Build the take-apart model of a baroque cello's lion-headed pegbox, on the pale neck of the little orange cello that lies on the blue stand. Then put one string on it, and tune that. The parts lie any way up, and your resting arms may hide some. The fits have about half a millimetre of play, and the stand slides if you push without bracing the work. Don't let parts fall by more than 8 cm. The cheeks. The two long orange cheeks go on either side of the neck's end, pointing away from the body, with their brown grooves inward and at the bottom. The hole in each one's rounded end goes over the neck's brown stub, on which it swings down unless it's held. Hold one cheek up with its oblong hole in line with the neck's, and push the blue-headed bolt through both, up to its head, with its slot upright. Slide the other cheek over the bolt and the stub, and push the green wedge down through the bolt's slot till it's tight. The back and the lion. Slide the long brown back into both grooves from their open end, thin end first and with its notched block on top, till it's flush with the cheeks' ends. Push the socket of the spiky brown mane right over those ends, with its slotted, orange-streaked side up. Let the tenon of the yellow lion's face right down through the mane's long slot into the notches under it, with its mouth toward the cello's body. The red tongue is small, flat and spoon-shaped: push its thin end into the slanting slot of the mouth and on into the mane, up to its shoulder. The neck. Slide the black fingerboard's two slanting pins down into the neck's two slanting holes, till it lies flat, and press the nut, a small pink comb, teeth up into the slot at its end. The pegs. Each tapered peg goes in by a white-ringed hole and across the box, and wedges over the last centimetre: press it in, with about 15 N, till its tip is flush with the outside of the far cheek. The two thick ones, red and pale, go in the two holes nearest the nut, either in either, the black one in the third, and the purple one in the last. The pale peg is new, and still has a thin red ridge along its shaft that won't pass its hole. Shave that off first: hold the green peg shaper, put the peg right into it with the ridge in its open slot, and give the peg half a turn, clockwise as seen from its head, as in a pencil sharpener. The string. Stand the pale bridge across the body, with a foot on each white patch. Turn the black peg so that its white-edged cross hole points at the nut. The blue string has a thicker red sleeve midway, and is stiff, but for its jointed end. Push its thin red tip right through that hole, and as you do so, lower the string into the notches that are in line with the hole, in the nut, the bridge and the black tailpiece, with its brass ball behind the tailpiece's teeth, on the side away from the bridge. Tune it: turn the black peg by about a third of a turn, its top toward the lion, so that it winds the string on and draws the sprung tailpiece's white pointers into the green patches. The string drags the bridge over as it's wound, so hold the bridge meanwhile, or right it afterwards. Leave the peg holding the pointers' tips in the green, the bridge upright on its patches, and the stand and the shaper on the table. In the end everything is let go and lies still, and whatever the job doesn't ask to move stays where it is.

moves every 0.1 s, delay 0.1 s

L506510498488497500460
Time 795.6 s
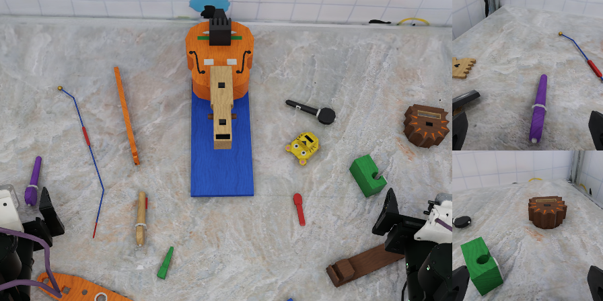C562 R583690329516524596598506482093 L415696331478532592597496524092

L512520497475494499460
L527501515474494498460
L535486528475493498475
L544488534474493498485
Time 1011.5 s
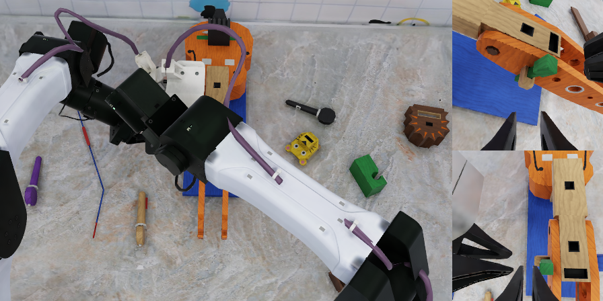C562 R487669351498578563600503500000 L481681353581557487514460409018

R514505496497502497500
R511496498
R510490499
R511490499
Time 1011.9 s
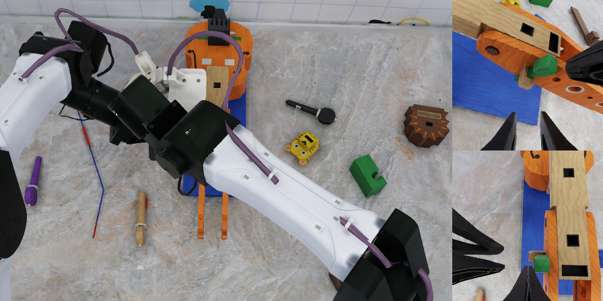C562 R487671351499579561600501500000 L481681353581557487514460409018

R511491498
R510491498
R508491496
R507492495
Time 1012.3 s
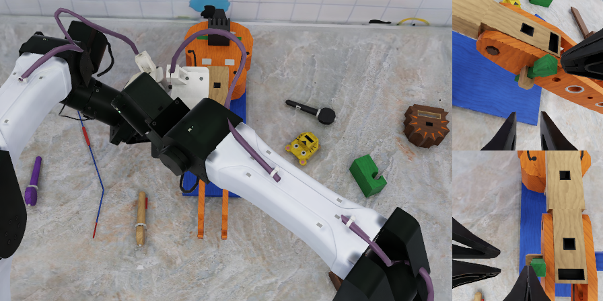C562 R488672351500579561600501499000 L481681353581557487514460409018

R505491495
R504491497
R503492498
R501495499
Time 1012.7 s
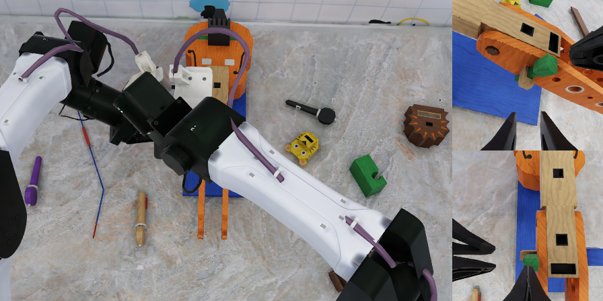C562 R490670350500579561600501498000 L481681353581557487514460409018

R500498500
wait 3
R499501502501501501500
R498501503
R499502503
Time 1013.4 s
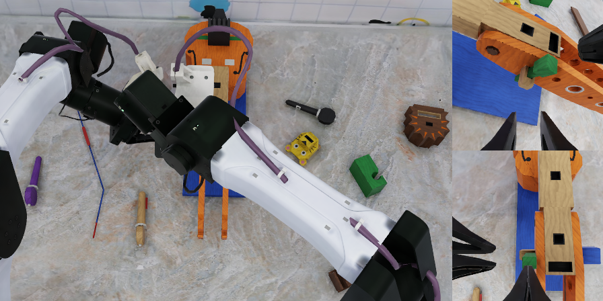C562 R490669350500579561600501498000 L481681353581557487514460409018

R499503503
R499504504
R498506504
R499510504
R499514504500500500500
R498516505
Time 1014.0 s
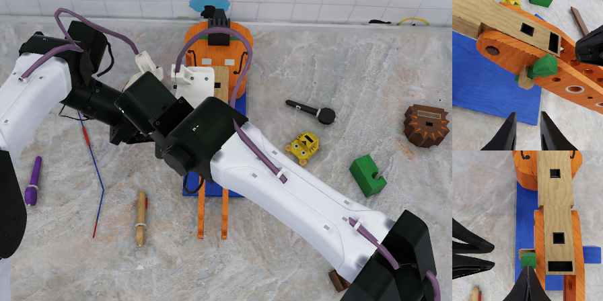C562 R491672350502580560600500498000 L481681353581557487514460409018

R497513506
R496512507
R496511507501500502500
R496505506
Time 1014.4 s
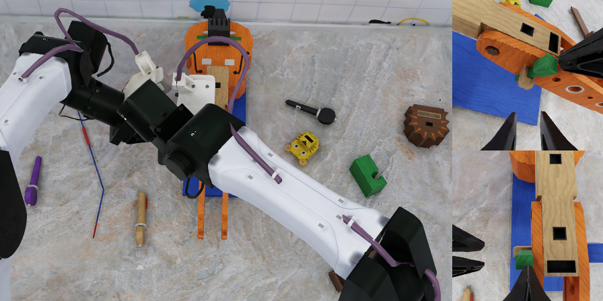C562 R491675350502581559600499497000 L481681353581557487514460409018

R496504506
R500517499496499499500
R504530494491498496500
R507540490488498493500
R510550486485498491500
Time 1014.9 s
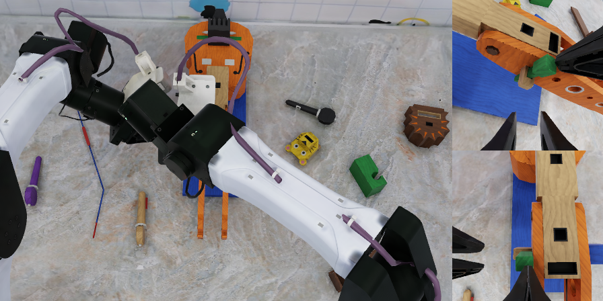C562 R491675350502581559600500497000 L481681353581557487514460409018

R513558482482498489500
R516567479479498487500
R516566480480498487500
R516565482481498487500
R515565481481498487500
R515565481481498487500
R507546490489499492500
R499527499496499496500
R495511503500499500500
R492496505504499503500
R492497505503499503500
R492498505503499502500
R492498505503499502500
R493498505503499502500
R493498505503499502500
R493498505503499502500
R493498505503499502500
R493498504503499502500
R495499503
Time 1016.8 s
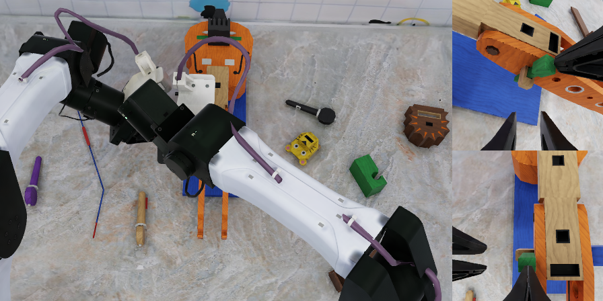C562 R489674351499579561600503498000 L481681353581557487514460409018

R498501501
R502503499
R503504498
R503504498
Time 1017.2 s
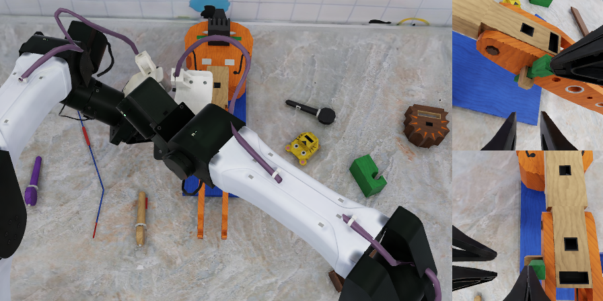C562 R489674352498578562600504498000 L481681353581557487514460409018

R503504498
R503504498
R503504498
R503504498
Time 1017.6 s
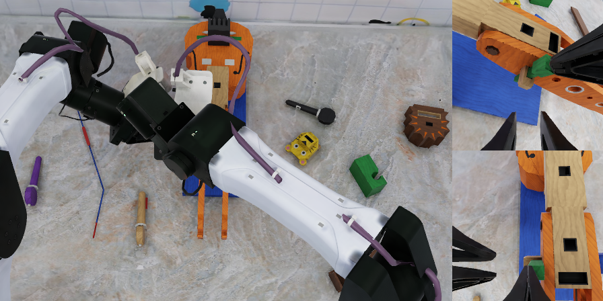C562 R489674352499578562600503498000 L481681353581557487514460409018

R502503499
R502502499
R502502499
R501502498
R501502498
R501502499
R502502499
R502502499
R504494489498502499500
R506486479497503499500
R520483473494510503540
R534481469491516507540
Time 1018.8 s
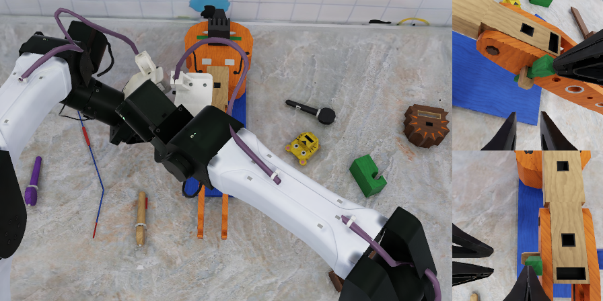C562 R491675348503581559600499496014 L481681353581557487514460409018

R549482468490523513540
R558488465488527516518
R563501465485529518510
R564510467484530518500
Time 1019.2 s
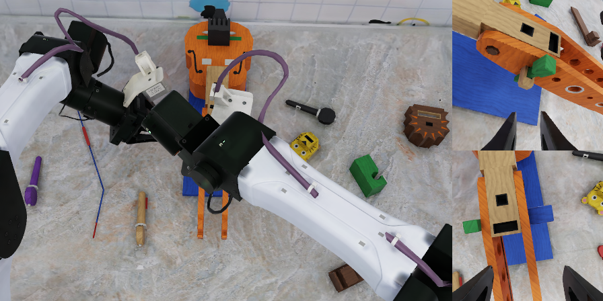C562 R508672338508586550597505474055 L481681353581557487514460409018

R560519466484529517500
R556522465484528517500
R554523466485527517500
R552523468486527518500
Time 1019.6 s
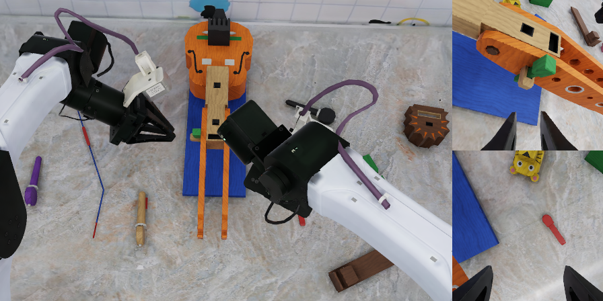C562 R532680327513594532585506447055 L481681353581557487514460409018

R551524469487527517500
R549525471487526517500
R546524473488525517500
R545523475490524516500
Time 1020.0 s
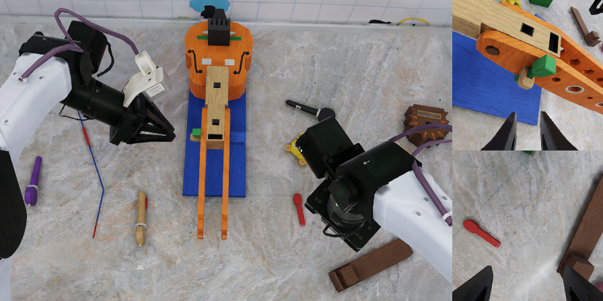C562 R557690315511599511562502422055 L481681353581557487514460409018

R537518479492521514500
R531514483494517513500
R520508491497513511500
R514506494498510509500
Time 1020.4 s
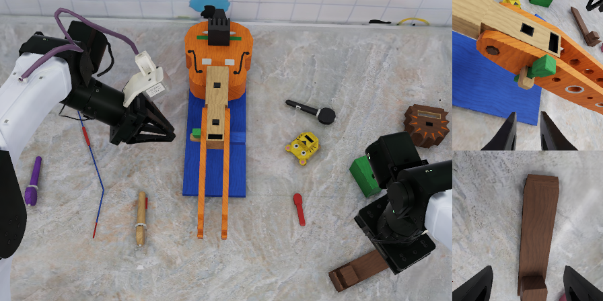C562 R570696308506600500545498411055 L481681353581557487514460409018

R503501499501505508500
R496499501502502507500
R492498503502500506500
R492498504503500506500
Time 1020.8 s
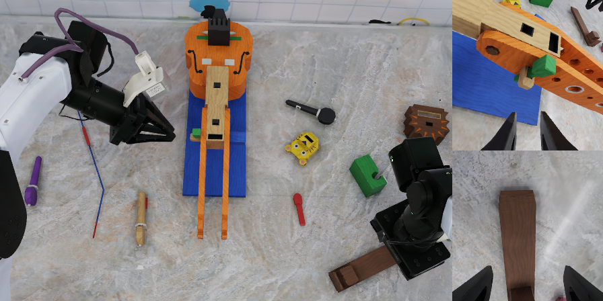C562 R573696307504600499542497409055 L481681353581557487514460409018

R492498504502500506500
R492498504502500506500
R494498503502500505500
R496498503502501503500
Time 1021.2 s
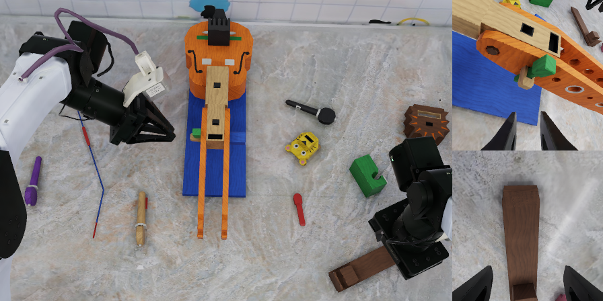C562 R571696307501600500542500409055 L481681353581557487514460409018

R498498502
hold
hold
hold
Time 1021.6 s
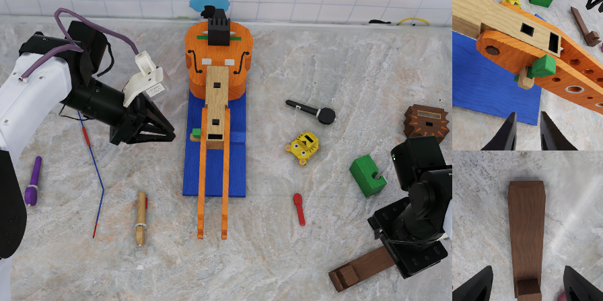C562 R571696308499600501542501409055 L481681353581557487514460409018

hold
R501513507502500500500
R500527513505500500500
R500534510503500500500
R500535506
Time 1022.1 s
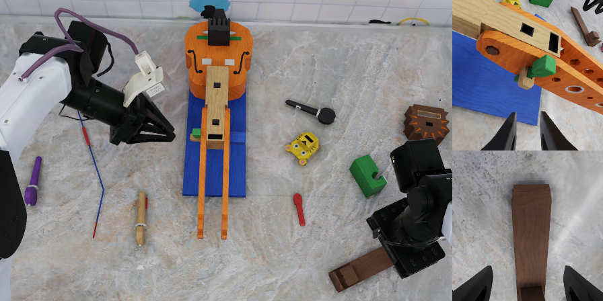C562 R571701309499600504542504409055 L481681353581557487514460409018

R500528502498500500500
R501523498497500499500
R501516498
R501511498
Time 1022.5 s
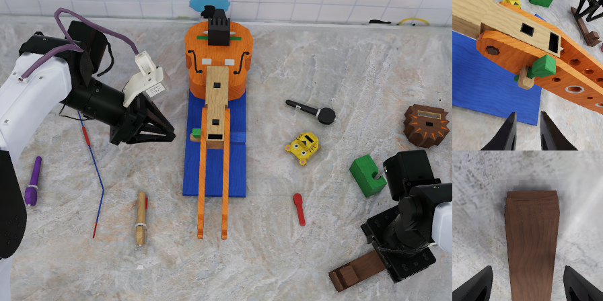C562 R571707309499600503542503409055 L481681353581557487514460409018

R501508499
R500507498
R500507497
R501507497497500500500
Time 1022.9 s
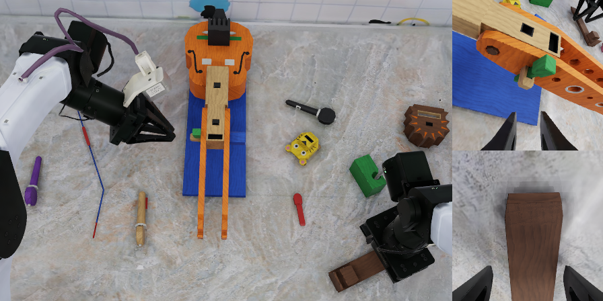C562 R571708309499600503542503409055 L481681353581557487514460409018

R500506497
R500503497
R500501498
hold
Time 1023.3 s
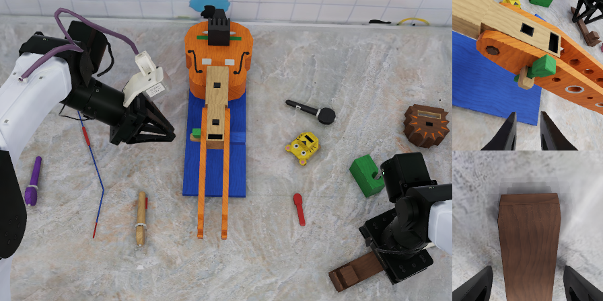C562 R571709309499600501542501409055 L481681353581557487514460409018

hold
R501500499500500500460
R501500500500500500460
R500500500500500500462
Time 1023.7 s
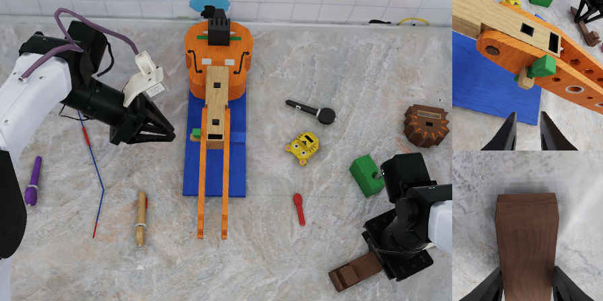C562 R571709308499600501542501409036 L481681353581557487514460409018

R500500500500500500465
R500500500500500500465
R500500500500500500465
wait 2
R501486494497500499490
R501473489495500499490
R500464495497500500490
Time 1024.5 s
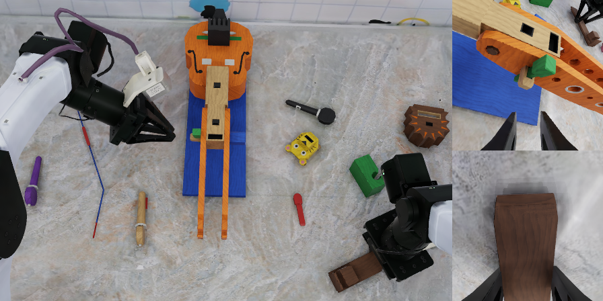C562 R571709307500600498542499409036 L481681353581557487514460409018

R499458505502500500490
R499467505503500500490
R500479500
R500487495
